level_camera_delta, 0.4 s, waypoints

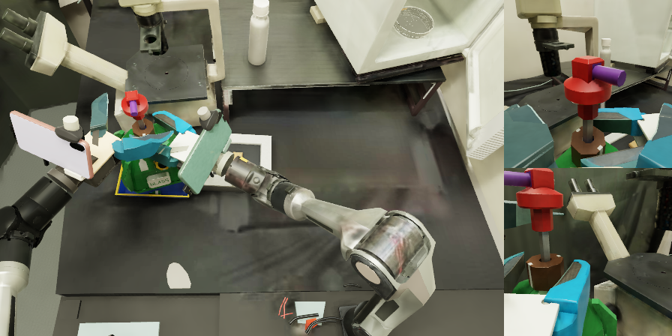R -190 612 399, -86 -2 51, 51 1 86, 56. L -196 555 402, 51 5 86, 86 0 -51, 19. Camera 846, 4 89 46, 100 -5 0

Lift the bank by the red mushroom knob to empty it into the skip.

R500505499499499498501 L503496498501502498493
